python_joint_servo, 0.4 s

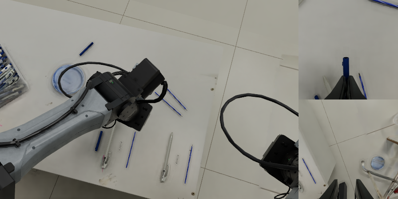R joints -30 84 88 -79 -2 -8, 260 -338 228, 25 -10 -96, -39 -92 0, 20. L joints -33 108 80 -52 -4 -17, 331 -13 72, 18 -4 -98, -27 -96 -1, 5. Camera 134 -104 812, 31 7 -95, 22 -97 0
right.servo_j([-0.532, 1.473, 1.541, -1.371, -0.038, -0.132])
right.gripper.move(0.020)
left.servo_j([-0.573, 1.890, 1.397, -0.906, -0.066, -0.302])
left.gripper.move(0.005)

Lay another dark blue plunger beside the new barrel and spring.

left.servo_j([-0.777, 1.842, 1.349, -0.898, -0.147, -0.627])
left.gripper.move(0.000)
